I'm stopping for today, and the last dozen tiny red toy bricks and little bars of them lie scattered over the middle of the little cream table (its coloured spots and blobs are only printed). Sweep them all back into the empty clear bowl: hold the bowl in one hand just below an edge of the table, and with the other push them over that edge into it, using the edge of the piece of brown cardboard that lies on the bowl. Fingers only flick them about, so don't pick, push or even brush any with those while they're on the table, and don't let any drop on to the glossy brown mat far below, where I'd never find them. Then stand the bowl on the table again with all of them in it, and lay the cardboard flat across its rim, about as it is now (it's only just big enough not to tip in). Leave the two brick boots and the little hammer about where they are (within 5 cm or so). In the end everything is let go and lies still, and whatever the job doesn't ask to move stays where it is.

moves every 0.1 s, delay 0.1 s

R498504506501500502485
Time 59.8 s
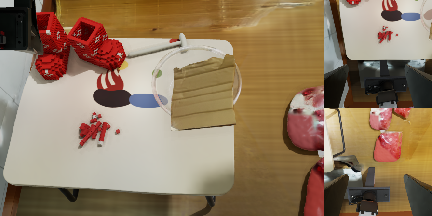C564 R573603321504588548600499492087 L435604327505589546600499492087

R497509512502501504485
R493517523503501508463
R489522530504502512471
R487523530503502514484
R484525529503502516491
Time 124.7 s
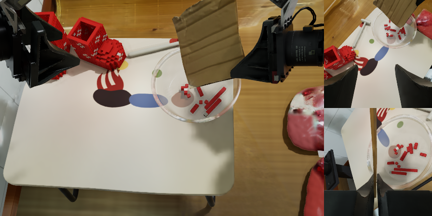C564 R514648336409531526541569560003 L453615333574547548555498417057

R489496471470506520499 L501499498
R490495469470505519499 L500499498
R490494466469503519499
R491494465469502518499
R493502469469501515499
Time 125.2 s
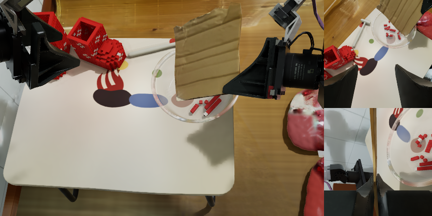C564 R511649328405518527527590535003 L453615333574547548555498417057

R495509474470500512499
R497515483475500508499
R498521488479500505499
R499520491484500503499
R499517492488500502499
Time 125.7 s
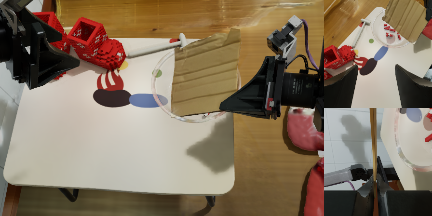C564 R510654323404516523519598508003 L453615332574547548555498417057

R500514493491499502499
R500513493492499502499
R500512494493499501499
R500511494493500501499
R500511495494500501499
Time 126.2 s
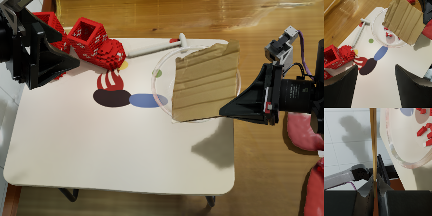C564 R510658322404518522518598501003 L453615332574547548556498417057

R500509495495500501499
R500506495496499501499
R500504495497499501499
R500503495
R500503495
R500503495
R500503495
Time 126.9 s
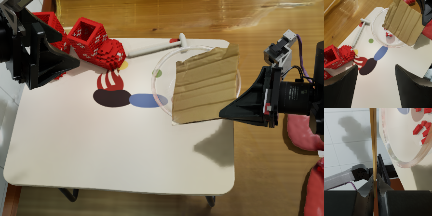C564 R510660322404518521518598498003 L453615332574547548556498417057

R500502496
R500501497
hold
hold
hold
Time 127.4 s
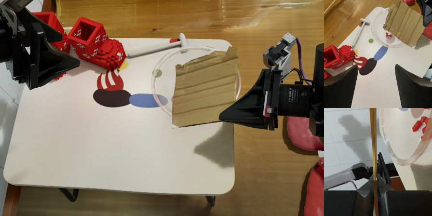C564 R509660321404518521517598497003 L453615332574547548556498417057

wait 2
R501503501502499500498
R501505501505497501498
R502508504505498501499
R503508507505499500499
R503508507504500500514
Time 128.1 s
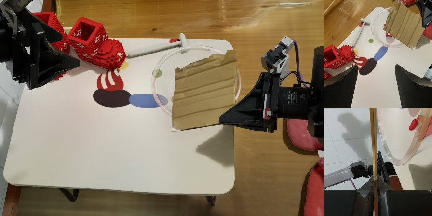C564 R509663320403517519516599497003 L453615332574547548555498417057

R502507508505500500506
R502506507504500500506
R502507506
R502508505501500499512
R502509504499500499510
